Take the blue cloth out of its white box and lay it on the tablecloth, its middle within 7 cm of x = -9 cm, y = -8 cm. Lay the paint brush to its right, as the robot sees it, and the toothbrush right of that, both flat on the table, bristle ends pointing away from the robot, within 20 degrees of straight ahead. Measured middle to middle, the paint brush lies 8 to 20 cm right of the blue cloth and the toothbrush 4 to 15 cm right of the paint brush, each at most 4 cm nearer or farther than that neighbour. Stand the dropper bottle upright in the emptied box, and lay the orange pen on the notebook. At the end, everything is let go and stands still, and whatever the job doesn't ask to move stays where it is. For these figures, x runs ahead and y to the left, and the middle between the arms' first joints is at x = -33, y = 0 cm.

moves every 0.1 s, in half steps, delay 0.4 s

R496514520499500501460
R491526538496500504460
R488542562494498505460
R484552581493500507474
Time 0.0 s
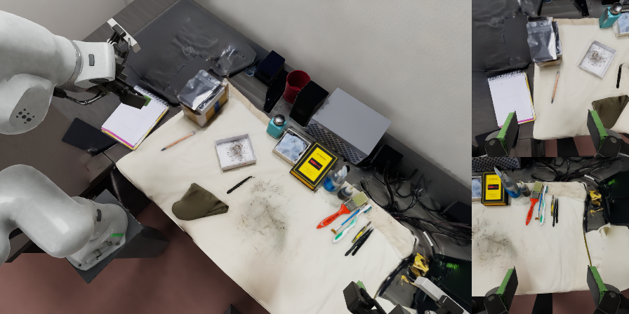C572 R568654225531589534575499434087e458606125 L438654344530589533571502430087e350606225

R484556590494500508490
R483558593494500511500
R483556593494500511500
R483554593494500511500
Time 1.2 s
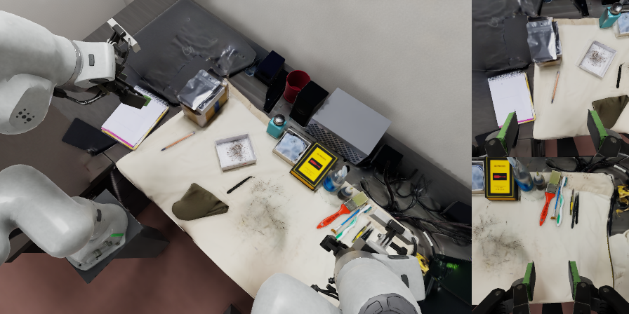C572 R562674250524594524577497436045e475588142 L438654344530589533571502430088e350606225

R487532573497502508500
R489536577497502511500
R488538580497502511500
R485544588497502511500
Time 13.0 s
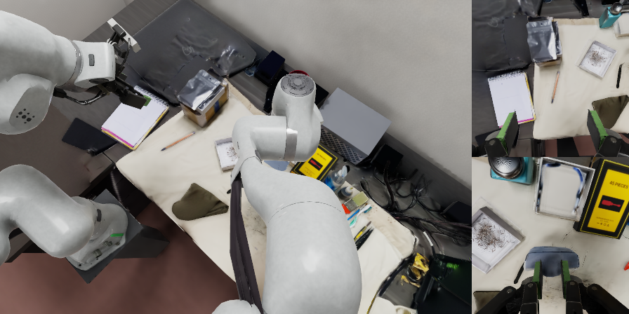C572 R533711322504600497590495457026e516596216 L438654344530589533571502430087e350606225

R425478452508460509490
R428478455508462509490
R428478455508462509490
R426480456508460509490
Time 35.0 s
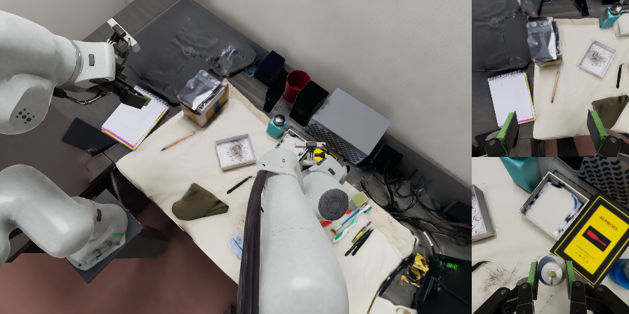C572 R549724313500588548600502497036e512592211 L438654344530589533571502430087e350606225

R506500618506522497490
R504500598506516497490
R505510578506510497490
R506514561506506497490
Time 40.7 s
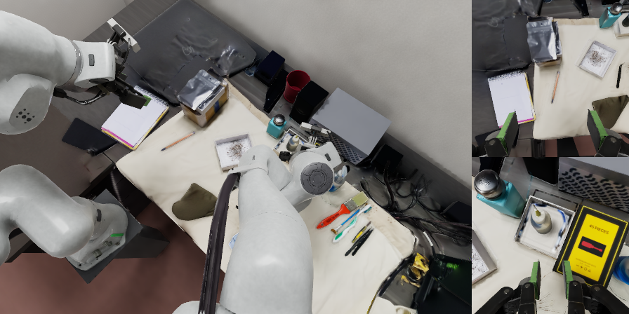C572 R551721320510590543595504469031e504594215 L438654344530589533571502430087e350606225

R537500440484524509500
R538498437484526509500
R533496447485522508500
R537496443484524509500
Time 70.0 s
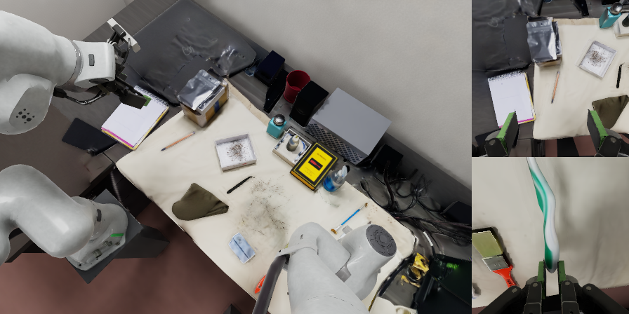C572 R559736231486596477568492427017e508584194 L438654344530589533571502430087e350606225

R434490465515502502490
R444492464510502499490
R455508468507504499490
R467518475507504499490
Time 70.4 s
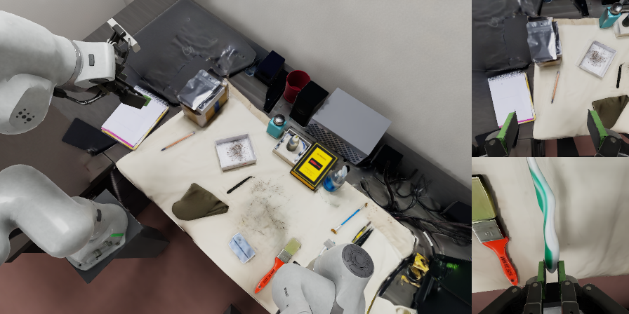C572 R545736222485597479570496429017e519582170 L438654344530589533571502430087e350606225

R480526480504504499490
R496520487503504497490
R508524488502504496490
R516526488500506494490
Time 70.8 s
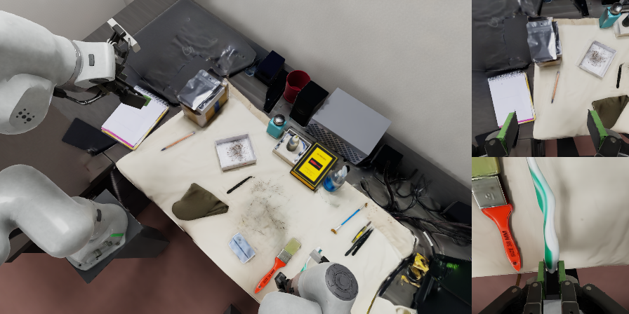C572 R535737216483597483571500430017e521584155 L438654344530589533571502430087e350606225

R521530487497504494490
R519530486497504494490
R522530489496502496490
R522530491496502496490
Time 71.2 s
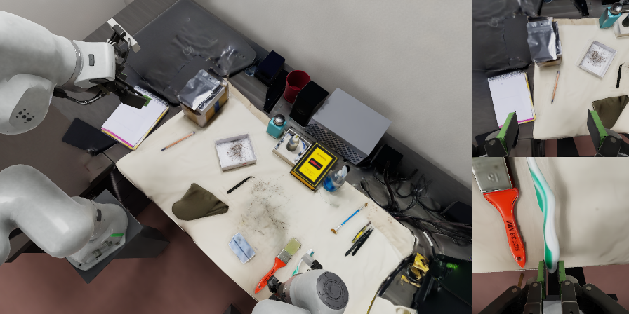C572 R530739215482597485571503430017e521584155 L438654344530589533571502430087e350606225

R522530491
R523526493
R525520491e491496562
R527514492e492496545
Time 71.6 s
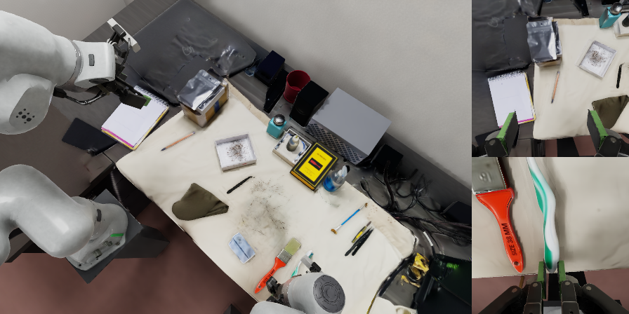C572 R529742214483597486570502429017e521583159 L438654344530589533571502430087e350606225

R527510494
R528506499
R528504499
R526504499
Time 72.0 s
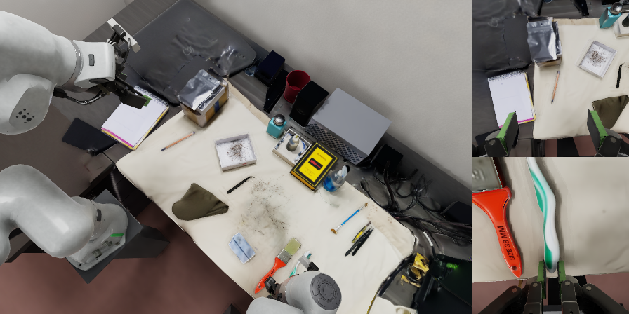C572 R529745213482597485571502429017e521582166 L438654344530589533571502430087e350606225

R523504498
R518502500
R510500499
hold
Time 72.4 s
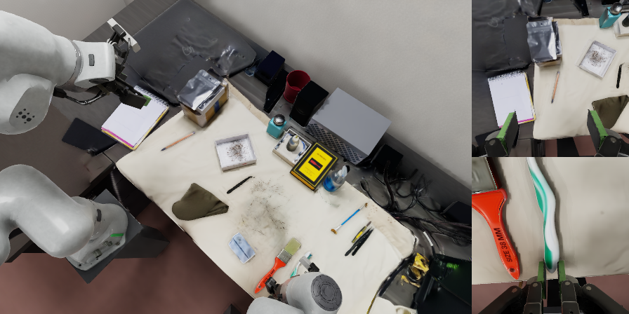C572 R529746213483597485570502429017e521582168 L438654344530589533571502430087e350606225

R496498504
R493498504
R493498504
R493498504
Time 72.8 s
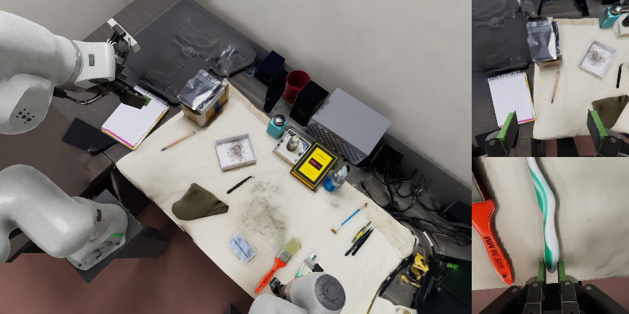C572 R533746212484597484570500428017e519582171 L438654344530589533571502430087e350606225

R493498504
R494498503
R494498503
R494498503
R494498503
R494498503501502501515 L500526500499502501460
R494498503501502501515 L499550499496504504460
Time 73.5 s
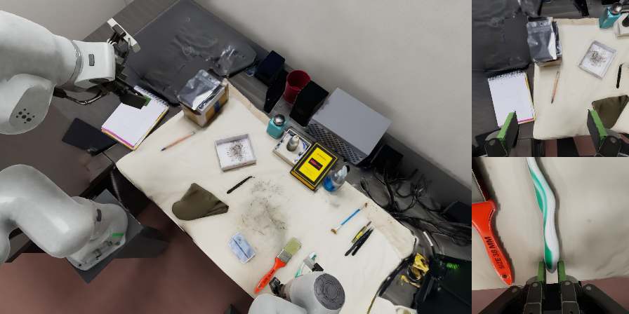C572 R533746213485597484570499429017e519582171 L438654344530589533571502430087e350606225

R497482503501502501515 L499580499495508507460
R498466504501502501509 L499600501494510508460
R503458503 L500598506495510507475
R512438511 L500600508497510505482
R519424515 L500600508497510505500
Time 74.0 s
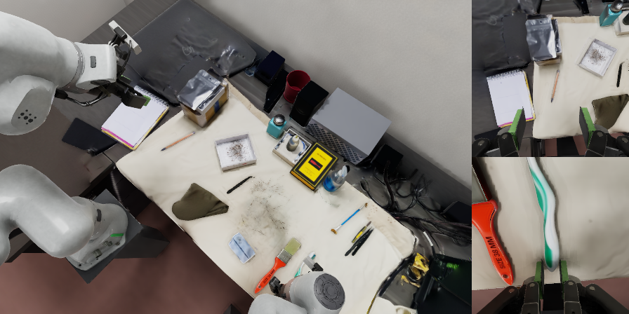C572 R532746213484597484570500429027e520582170 L438657343529590532571502429062e350606225

R522422515 L498592507498510507500
R532420527 L500596506497510508500
R539422535 L500598506497512508500
R543430536499500493500 L500592506498512507500
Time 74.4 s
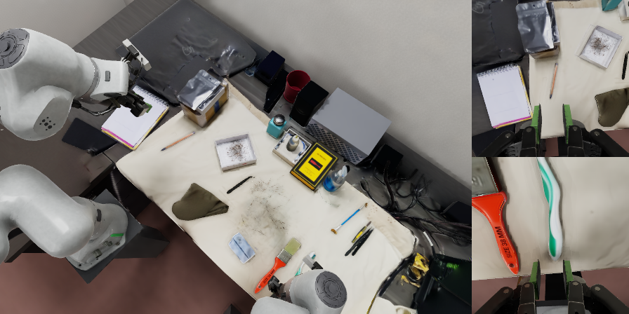C572 R531741214483597483570500429032e520583159 L438670343527592527568501427030e351603227

R547434541497500494500 L501596504497512508500
R547436547496502496500e514504501 L503598503495512507500
R544440549 L503596503495512507500
R544438555 L501598501495512507500
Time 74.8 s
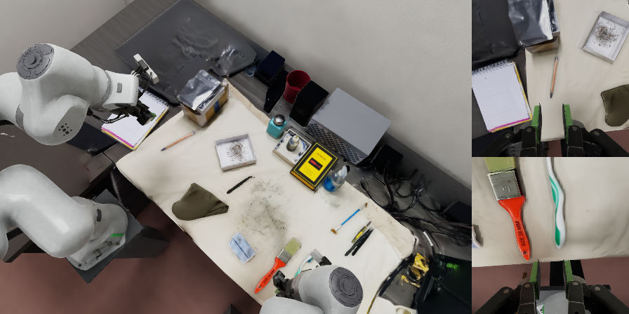C572 R535728219482597486570503429032e520587143 L437685343525594523565502424029e354598233

R543436558 L501600501497512508500
R544438555 L501598501497512508500
R547440552495500497500 L500602500495512510500
R549442552495498497500 L501606499494512508500
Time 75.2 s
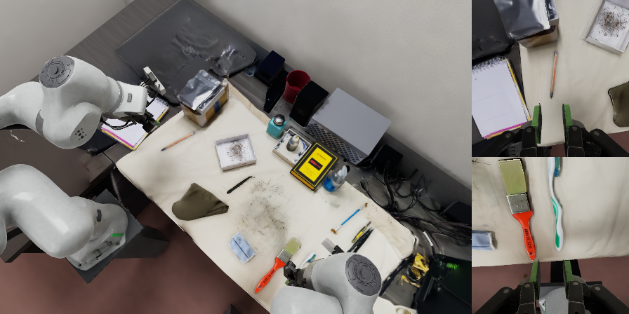C572 R540720226483598487570502429032e521588141 L437696343523595520562502422029e358592240

R547452547493498498500 L501598499495512507500
R540466536492498497500 L500596500495510507500
R535480525492498497500 L497586500497510508500
R530490516490496495500 L499574501498510507500
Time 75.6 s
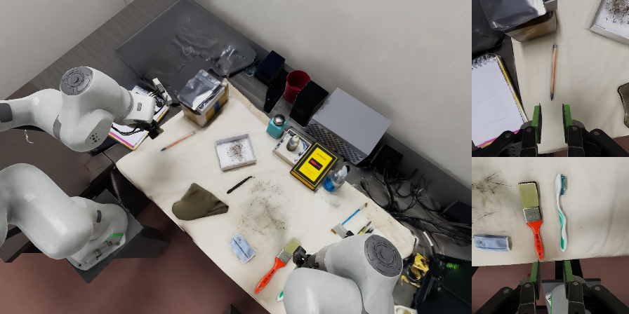C572 R545710235483598488569503428032e524588143 L436709343520597517559502419029e365585252

R528496510492496497500 L500562503498508504500
R525498507492498497500 L503550506498508504500
R522502504492498497500 L503540506500506503500
R520504501492498497500 L504532507
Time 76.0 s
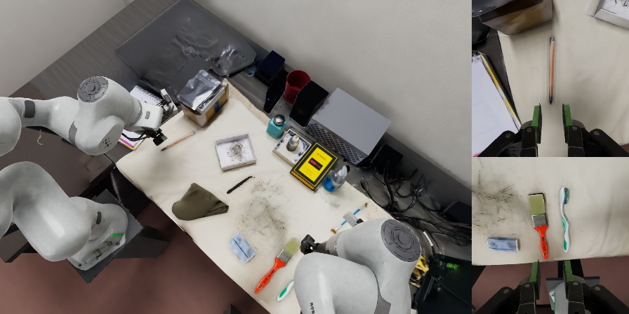C572 R548703241483598489569504427032e524587145 L436722342518598513556501417029e374581266

R517506501493498498500 L503528506500502500500
R516506499493498498500 L501526504
R516506499493498498500 L501526504499502501500
R516506499493498498500 L501526504
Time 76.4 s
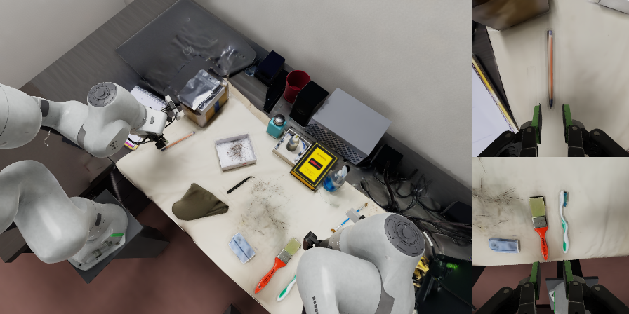C572 R550702242483598488569503428032e524587147 L436728342515598511553501415029e381580275

R511506501493498498500 L503522506
R507504499 L503516506
R503502500 L501510504
L500506506
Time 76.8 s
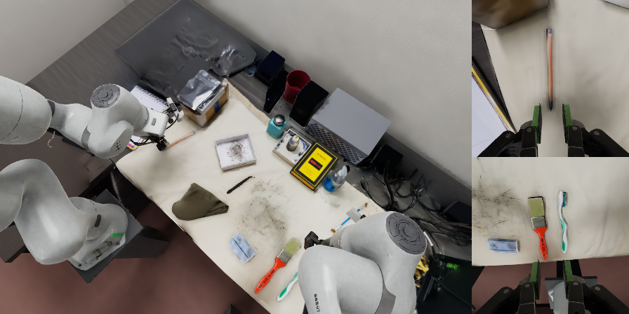C572 R551702242483598487569503428032e524586149 L436732342515598510552501415029e384580279

L500504506
R496498498 L501504504
R496498498 L500506503
R496498498 L500506500
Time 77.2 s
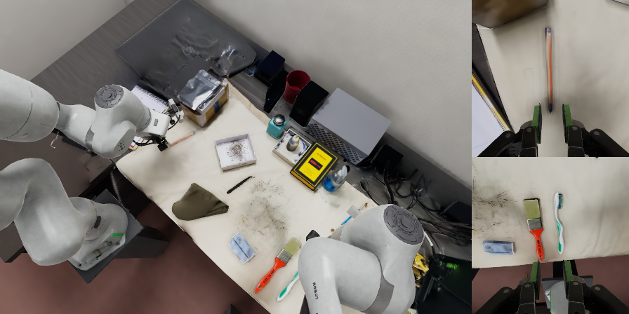C572 R552703242484597484570499428032e523585153 L436733342514599509552501415029e387580281

R496498498 L499504499
R496498498
R496498498
R496498498
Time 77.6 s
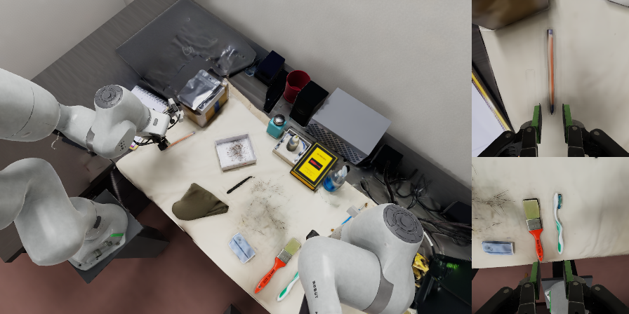C572 R552703242484597483570499428032e523585153 L436733342515598510552501415029e387580281

R496498498
R496498498
hold
hold
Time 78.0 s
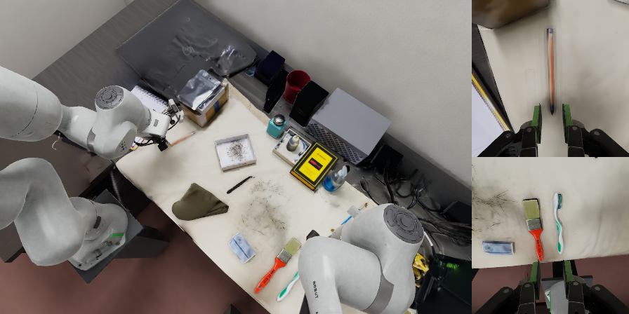C572 R552703242484597484570499428032e523585153 L436734342514598510552501415029e388580282

R499504496
R500504497
R501504499
hold
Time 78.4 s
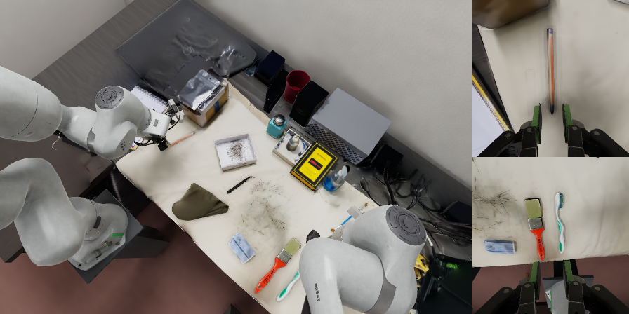C572 R552702242483597485570501428032e524585152 L436734342514598510552501415029e388580282

hold
hold
L500520500
L499536499
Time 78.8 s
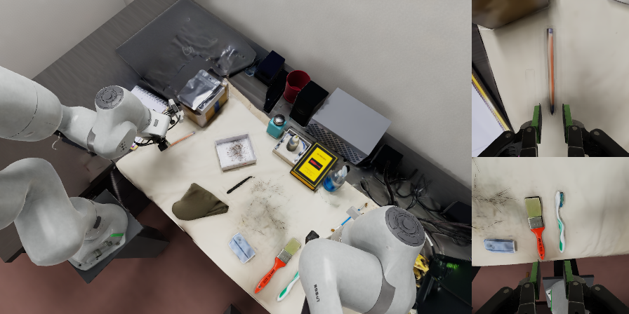C572 R551702242483597484570501428032e524585152 L436734342514598510552501415029e388580282

L499546499
L497550497501504507500e629516519
L497542505504504507500e643516501
L496540514505504509500e657522486
L499540517505504509500e652526485
L503538516504504507500e641528484
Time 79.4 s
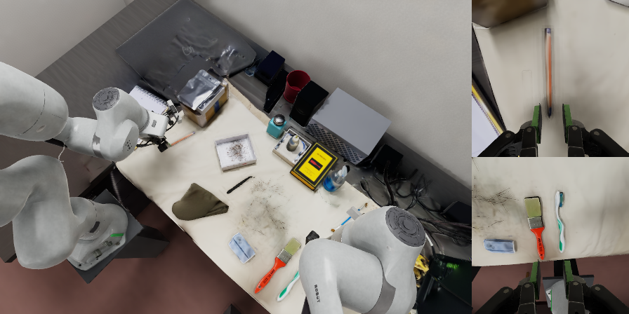C572 R552702242483597484570501428032e524585152 L436737341518598509553498415029e391581285

L508536517504504507500e626530484
L506534522503502506500
L503530521503502506500
L502528517
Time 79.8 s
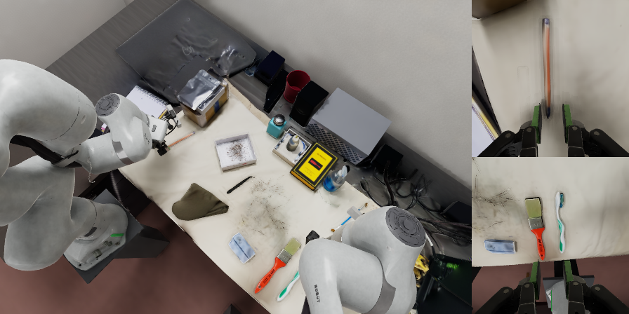C572 R552702242483597485570501428032e524585152 L435741340517598509553499415029e402582285

L502520514
L502516511
L502510511
L501508510
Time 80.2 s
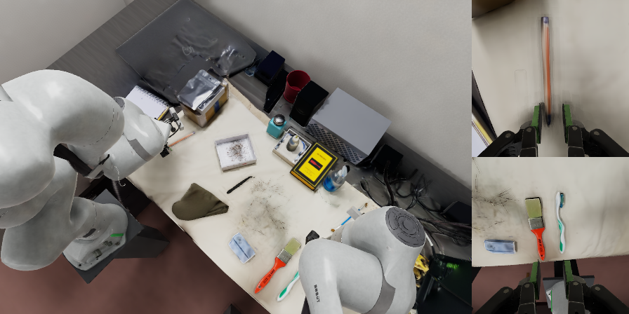C572 R552702242483597485570501428032e524585152 L435745341516598510552500414029e415585284

L501506510
L501506510
L501506510500500500471
L501506507499500501471
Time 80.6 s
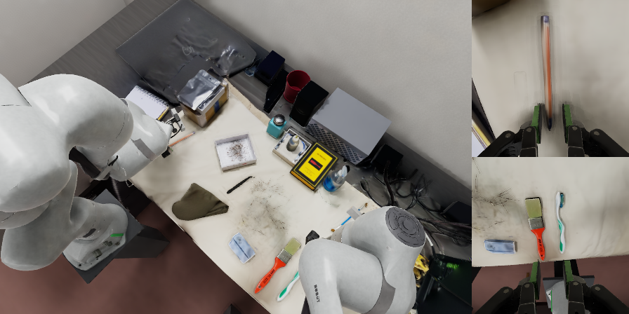C572 R552702242483597485570501428032e524585152 L435746341515598510551501414029e419586284

L498504504499500501471
L499502501500500503487
L497502497499500501492
L497502497499500501492
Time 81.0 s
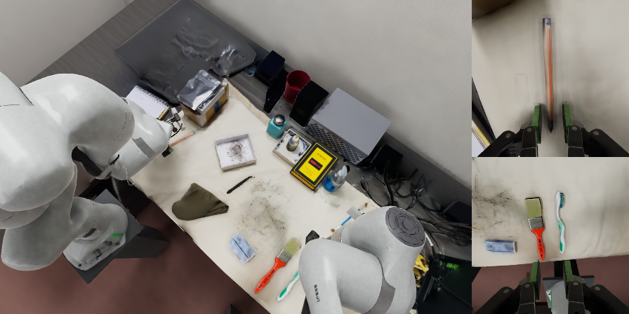C572 R552702242483597485570501428032e524585152 L436747342515598510551501414021e420587284

L497502497499500501492
L497502497
L497502497
L497502497
L497502497
L496502496
L496502496
L496502496
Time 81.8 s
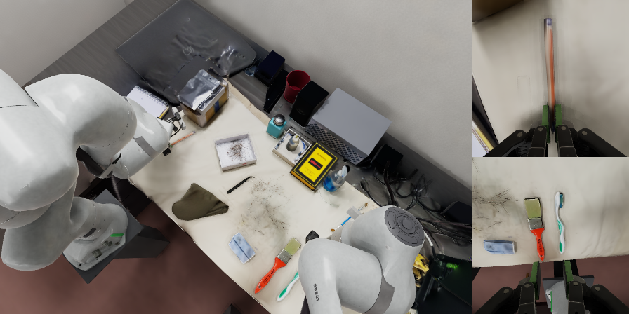C572 R552703242484597484570500428032e523585152 L436747343515598510551501414009e421587284

L496502496
L496502496
L496502496
L496502496
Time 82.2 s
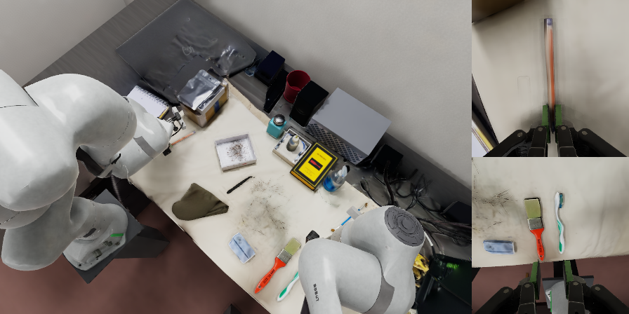C572 R552703242484597484570500428032e523585152 L436747343515598510551501414009e420587284

L496502496
L496502496
L496502496
L496502496
L496502496
L496502496
L496478496
L496454496
L478432506502492496492
L487430501503490492492e293452511
L486410505504484483492e266452478
L475410523507476478492e284458471
L455410546511468477492e307466458
L434412567517462480492e339474445
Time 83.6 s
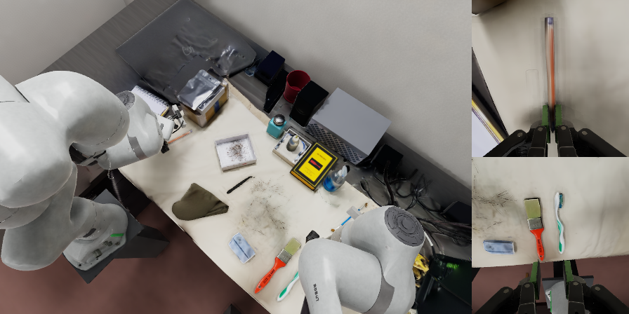C572 R552703242484597484570500428032e523585152 L431746344505600508551504414009e414585285

L419418578518458481492e370480442
L416430577517458483492
L427442568514462485492
L466452549511476488492
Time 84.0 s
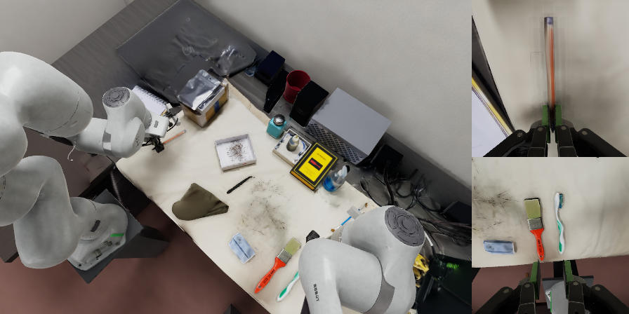C572 R552702242484597485570500428032e523585152 L425742345506600505559500419009e399582288

L469456549510478491492
L461456559510476491492
L449456569512472492492
L449470572512476492492
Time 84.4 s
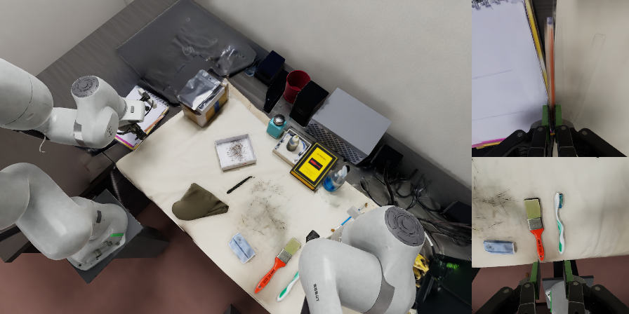C572 R552702242484597485570500428032e523585152 L411738352507599509573501431009e390581286

L458486567512482492492
L470498559510488494492
L486510553510494496492
L494514551511498501492
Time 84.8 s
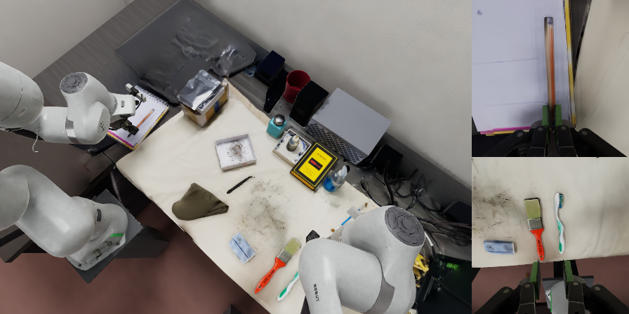C572 R552702242484597485570500428032e523585152 L403737355506599510580501440009e388581286

L497514551511502503492
L496510549511502503492
L497502548511502503492
L502498544511502501492
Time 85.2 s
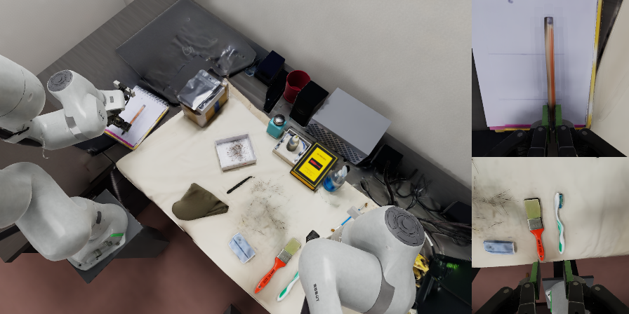C572 R552702242484597485570500428032e523585152 L397739358510599511585497447009e390582289

L503496540511500498492
L504496537511500498492
L504500537510502499492
L504500537508502500492
